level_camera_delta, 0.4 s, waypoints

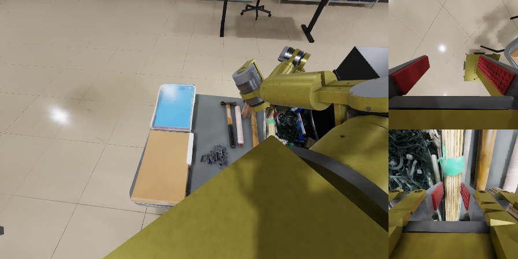R 446 741 623, 0 100 1, -98 0 19, 33. L -597 572 15, 0 100 -1, 81 0 58, 83. Base. Head -35 54. Camera 824, 0 81 58, 100 0 0

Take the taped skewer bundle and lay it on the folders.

R388467408487522495494 B500500500 E500500
